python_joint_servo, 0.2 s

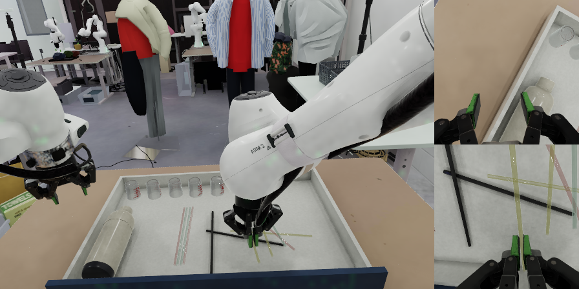R joints 31 1 8 -133 0 133 32, 397 -93 60, -1 1 -100, 13 -99 -1, 4. L joints -50 -29 34 -147 47 131 -76, 469 341 158, 37 20 -91, 49 -87 0, 55. Camera -97 -48 556, 89 4 -45, 1 -100 -7
right.servo_j([0.544, 0.010, 0.134, -2.313, 0.007, 2.319, 0.563])
right.gripper.move(0.004)
left.servo_j([-0.873, -0.500, 0.602, -2.564, 0.818, 2.288, -1.319])
left.gripper.move(0.055)

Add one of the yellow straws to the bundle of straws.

right.servo_j([0.564, 0.099, 0.157, -2.195, -0.006, 2.269, 0.632])
right.gripper.move(0.000)
